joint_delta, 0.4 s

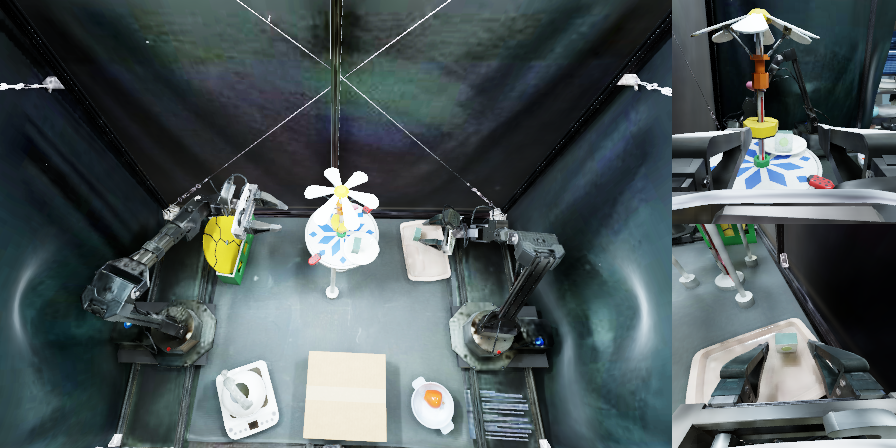R joints -95 20 43 86 61 -148, 345 -312 45, 24 85 -47, 96 -27 -1, 58. L joints 68 -7 28 -99 79 112, 244 139 353, -18 -98 8, -98 18 1, 54. Camera -204 -2 1250, 43 0 -90, 1 -100 1

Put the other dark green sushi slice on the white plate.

R516519500523495481501 L500500500500500500501
